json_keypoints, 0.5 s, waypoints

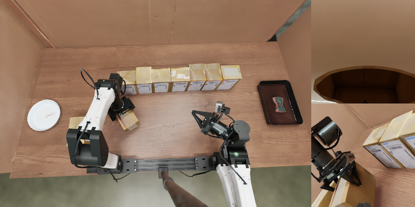R 211 -122 244, 63 77 -9, 51 -49 -71, 0. L 250 204 115, -19 -12 -98, 54 -84 0, 78. Camera 34 43 908, 32 0 -95, -3 -100 -1
{"right": {"points": [136.1, -214.7, 255.0, 206.3, -117.0, 251.5, 216.4, -126.8, 237.4]}, "left": {"points": [272.9, 218.4, 232.1, 276.9, 163.0, 114.9, 223.7, 245.6, 115.2]}}

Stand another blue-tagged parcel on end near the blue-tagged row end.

{"right": {"points": [136.3, -214.8, 254.9, 206.4, -117.0, 251.4, 216.5, -126.8, 237.2]}, "left": {"points": [254.6, 258.0, 273.8, 321.1, 258.9, 164.9, 263.8, 324.6, 165.3]}}
